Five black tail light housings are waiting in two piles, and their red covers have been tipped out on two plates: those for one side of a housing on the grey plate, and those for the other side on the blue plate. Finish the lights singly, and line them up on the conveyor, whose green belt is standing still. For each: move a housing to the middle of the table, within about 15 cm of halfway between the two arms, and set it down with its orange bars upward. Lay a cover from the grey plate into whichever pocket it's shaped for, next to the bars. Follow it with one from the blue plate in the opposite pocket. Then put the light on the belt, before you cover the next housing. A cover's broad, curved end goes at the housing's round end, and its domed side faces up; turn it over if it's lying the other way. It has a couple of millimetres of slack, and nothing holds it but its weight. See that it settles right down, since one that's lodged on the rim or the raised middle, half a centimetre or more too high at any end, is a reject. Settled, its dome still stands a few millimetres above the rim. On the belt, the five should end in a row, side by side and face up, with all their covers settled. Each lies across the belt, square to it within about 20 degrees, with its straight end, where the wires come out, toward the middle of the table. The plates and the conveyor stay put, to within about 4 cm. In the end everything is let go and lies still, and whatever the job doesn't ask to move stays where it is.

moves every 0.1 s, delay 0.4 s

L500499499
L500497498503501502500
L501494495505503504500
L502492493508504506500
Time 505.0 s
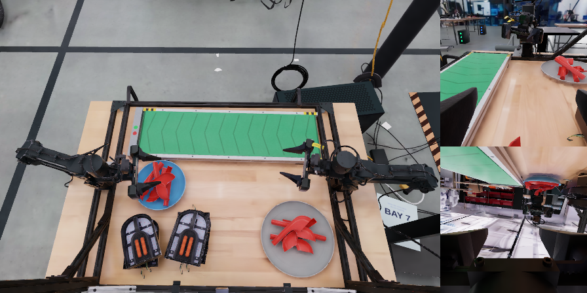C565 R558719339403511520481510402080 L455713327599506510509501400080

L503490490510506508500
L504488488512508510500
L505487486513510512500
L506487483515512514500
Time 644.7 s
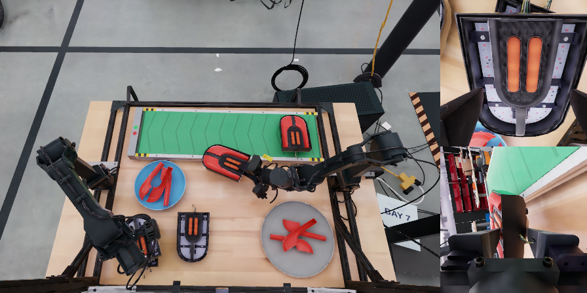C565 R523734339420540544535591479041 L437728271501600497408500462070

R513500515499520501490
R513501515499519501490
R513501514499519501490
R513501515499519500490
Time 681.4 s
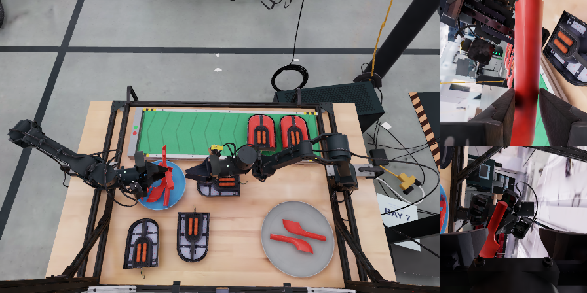C565 R477701320403490479515404478079 L461712326595523523485594468019

R517492502525504499500
R519493502526504499500
R520492501527503499500
R522494502527502498500
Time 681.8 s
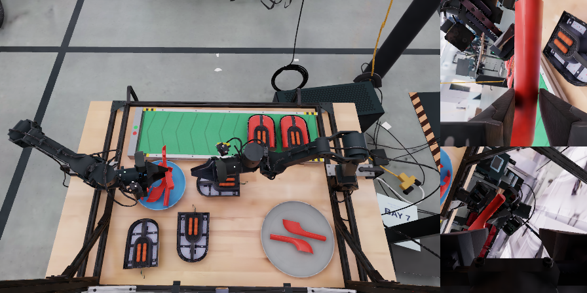C565 R483697320402497482512415448079 L461712326595523523485594468019

R523495501528502498500
R524496502528502497500
R525498502528501497500
R526498501528499497500
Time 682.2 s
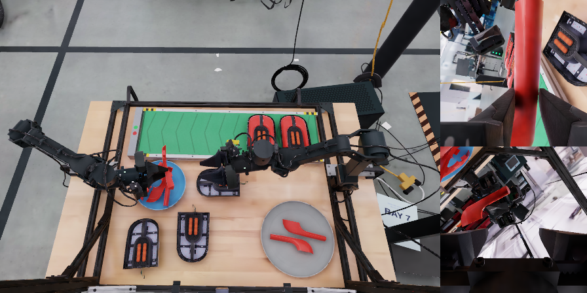C565 R491693320401505484510440421079 L461712326595523523485594468019

R526500502529499497500
R527501503529499497500
R528503502529498497500
R528503503529498497500
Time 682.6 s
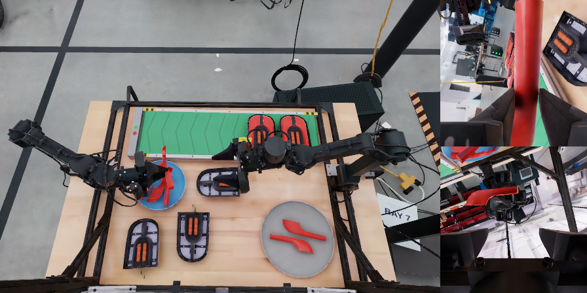C565 R501692321402514487509474404079 L461712326595523523485594468019

R528505502528497496500
R528507503527496496500
R528507503527495496500
R528509503527495496500
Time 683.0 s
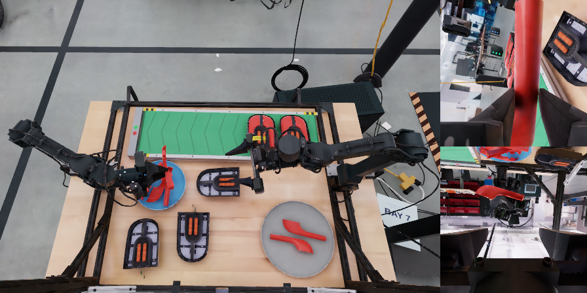C565 R512692322403522490513513402079 L461712326595523523485594468019

R527509502526495496500
R526509502525495496500
R526510503525494496500
R525511503524494496500
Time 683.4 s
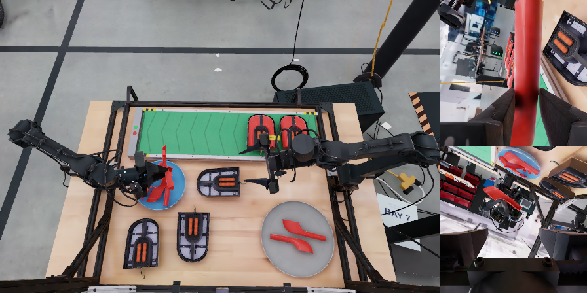C565 R523695324405530493522547414079 L461712326595523523485594468019

R524511503523494496500
R523511503521494496500
R522511503520494496500
R520511502519493496500
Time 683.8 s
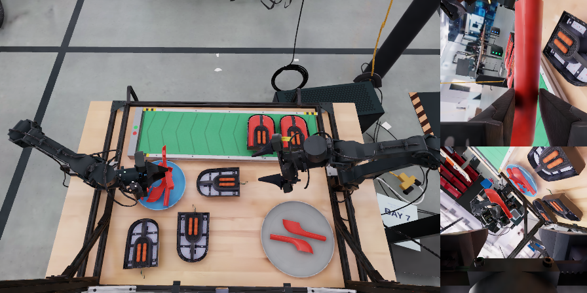C565 R534698325407537495532571438079 L461712326595523523485594468019

R518511502518494496500
R517510502517494497500
R516510502515494497500
R514509502513495497500
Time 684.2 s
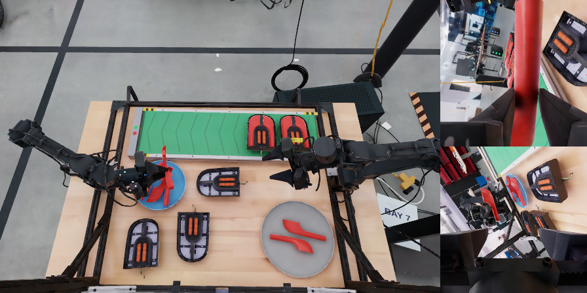C565 R543702326410543498541583462079 L461712326595523523485594468019

R512508501512495497500
R511507502511496498500
R509506502508497498500
R507505501506497498500
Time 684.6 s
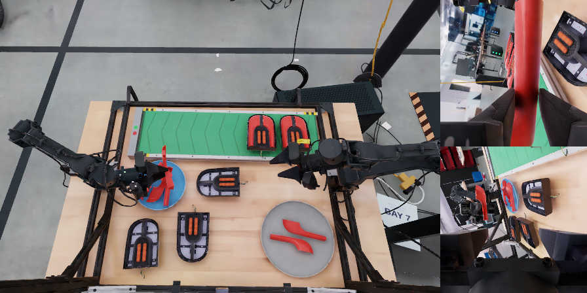C565 R549706327412547500547587484079 L461712326595523523485594468019

R505503501505498499500
R503501500503499500500
hold
hold
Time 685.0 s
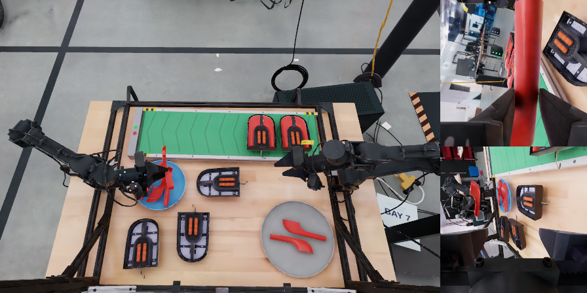C565 R553708327413550500550587496079 L461712326595523523485594468019

hold
hold
hold
L501499500
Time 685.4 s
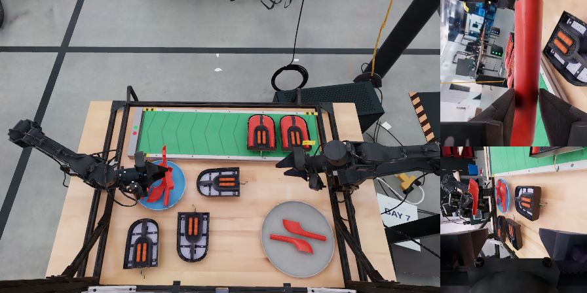C565 R553709327413550501550587499079 L461712326595523523485594468019

L504498498498500502500
L507496496496500505500
L511495493494500506500
L515494492492500508500
L519495491490499510500
L523497490488498512500
L526499489487497514500
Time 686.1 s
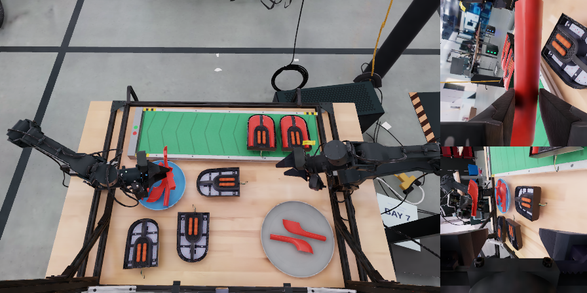C565 R553709327413550501550587499079 L463711325593529522480591464019

L528502489485496515500
L530506489483494517500
L532510491482491518500
L532513493482489518500
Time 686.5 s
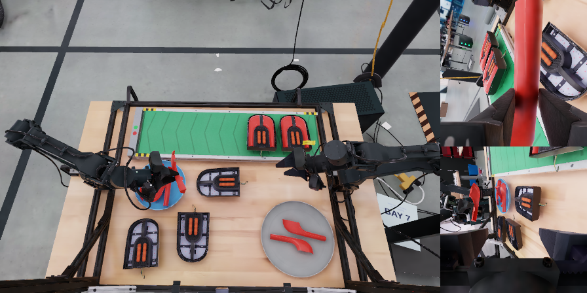C565 R553709327413550501550587499079 L472710321586548519466580450019

L531517494482488519500
L529521495482486520500
L527525496482485520500
L524526498482484519500
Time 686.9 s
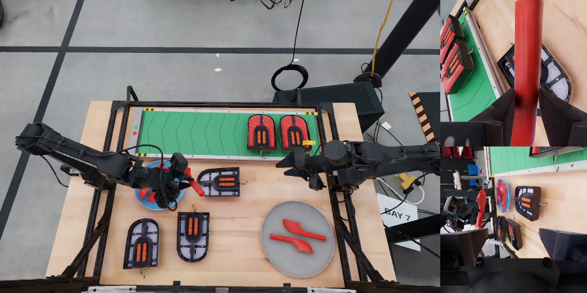C565 R553709327413550501550587499079 L484715317569571514457555429019

L521526500483483518500
L518527501485482518500
L515526501487483517500
L512524501489485515500
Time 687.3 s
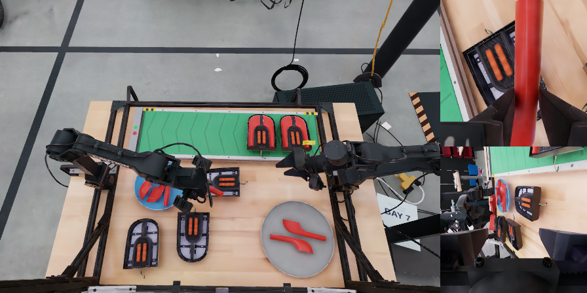C565 R553709327413550501550587499079 L495724316544590506463524410019

L509521502491487513500
L507517502493489510500
L504513502494491508500
L503507501496495504500
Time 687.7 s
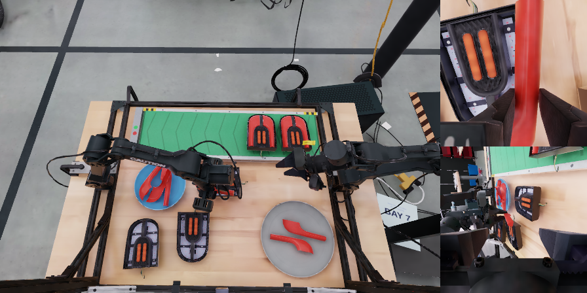C565 R553709327413550501550587499079 L501735316521598497484501401019

L501503500
hold
hold
hold
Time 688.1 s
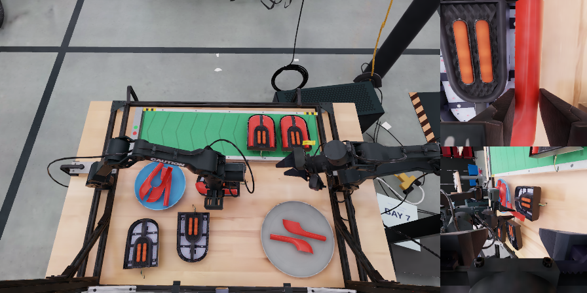C565 R553709327413550501550587499079 L503741317511599491497492400019

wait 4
L501505502502500500500
L503510504503499500500
L503509503
L501507502
L500505501
L500506500
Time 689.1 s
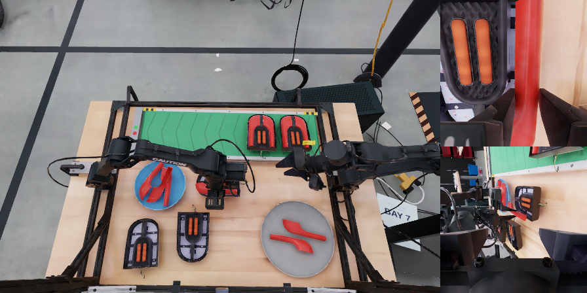C565 R553709327413550501550587499079 L503742317511599493497493400019

L501506500
L501505500
L502504500
L502504500
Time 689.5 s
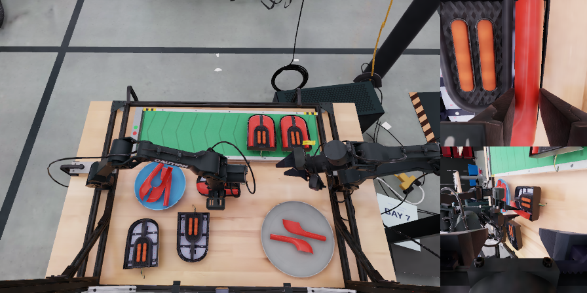C565 R553709327413550501550587499079 L503745318511599494497494400019

L503503500
L504501500
L503499500
hold
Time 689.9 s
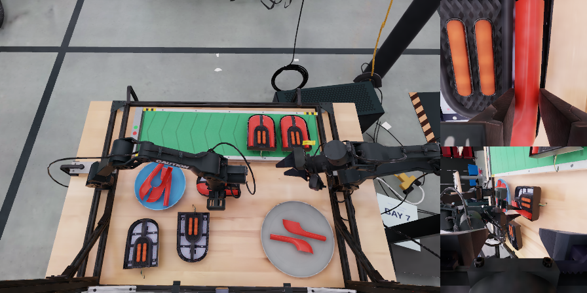C565 R553709327413550501550587499079 L504747318510599494497494400019

L501500500500500500514
L500500500500500500507
hold
hold
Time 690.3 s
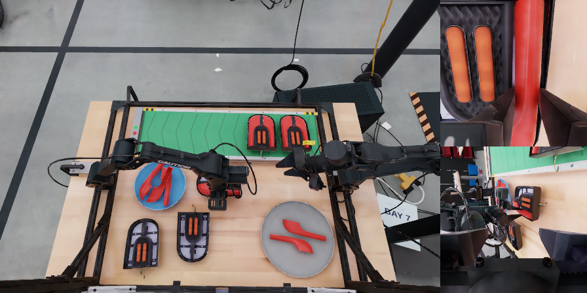C565 R553709327413550501550587499079 L505747318511599494497494400019

hold
hold
hold
L500495500
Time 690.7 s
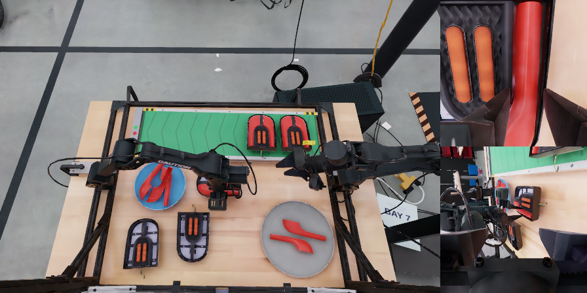C565 R553709327413550501550587499079 L505747318510599494497494400026

L500491500
L500487500
L500487500
L499478500500500500533
L499468500500500500533
L499477500500500500522
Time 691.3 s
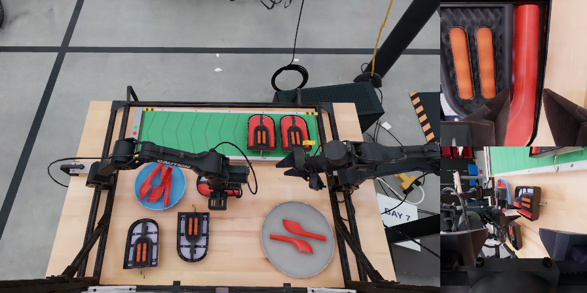C565 R553709327413550501550587499079 L505744318510599494497494400026

L500492500500500500505
hold
hold
hold
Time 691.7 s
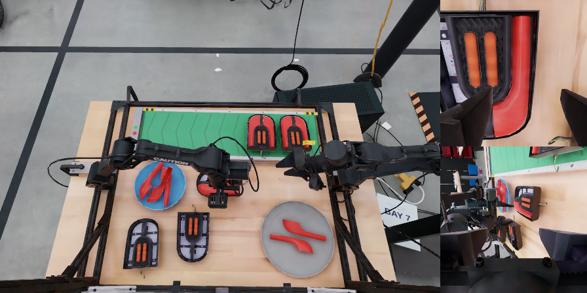C565 R553709327413550501550587499079 L505734318510599494497494400058

L499499501500499500500
L492497505500496500500
L484492510499492501500
L475489513499488501500
L467487516499484501500
L459488518499482502500
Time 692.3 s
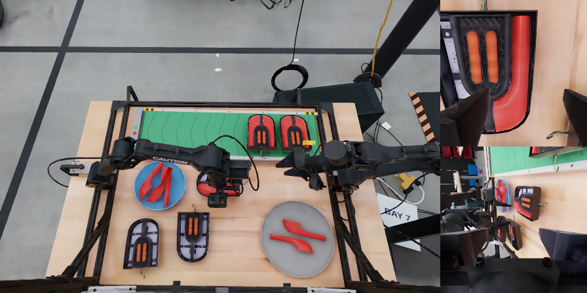C565 R553709327413550501550587499079 L504734318510599494499494400059

L453490520499479502500
L448493519499478502500
L444497517499477502500
L441501515498476502500
